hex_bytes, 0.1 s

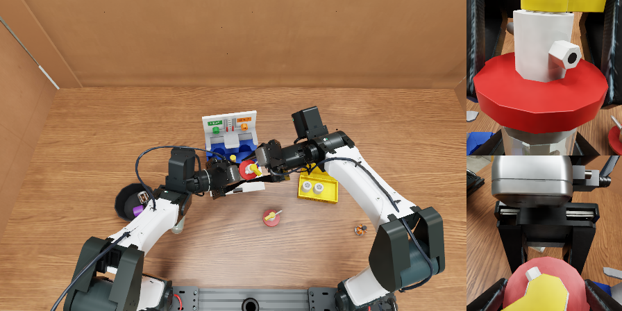R 37 688 316, -90 41 -10, -23 -28 93, 52. L 19 736 325, 90 30 30, 23 26 -94, 39. Camera 923, -1 89 46, 100 1 0

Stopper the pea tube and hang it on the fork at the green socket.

7F780180480080080093B800800800800800800B26
